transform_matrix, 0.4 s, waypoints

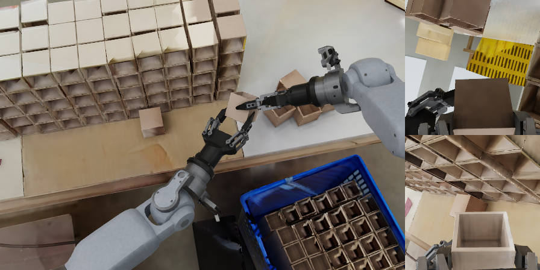R 620 -204 175, 22 79 -57, 35 -61 -71, 63. L 612 -194 170, 72 -69 -5, 65 70 -29, 60. Camera 193 -21 1136, 36 -6 -93, -18 -98 0
right matrix: 0.910 0.351 0.220 0.620 0.046 -0.613 0.789 -0.204 0.411 -0.708 -0.574 0.175; gripper: 0.063
left matrix: -0.237 0.648 0.723 0.612 -0.180 0.702 -0.689 -0.194 -0.955 -0.294 -0.050 0.170; gripper: 0.060

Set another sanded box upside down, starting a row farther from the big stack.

right matrix: 0.910 0.359 0.207 0.603 0.067 -0.620 0.782 -0.263 0.410 -0.698 -0.588 0.216; gripper: 0.080
left matrix: -0.235 0.648 0.724 0.613 -0.179 0.703 -0.688 -0.193 -0.955 -0.291 -0.049 0.170; gripper: 0.044
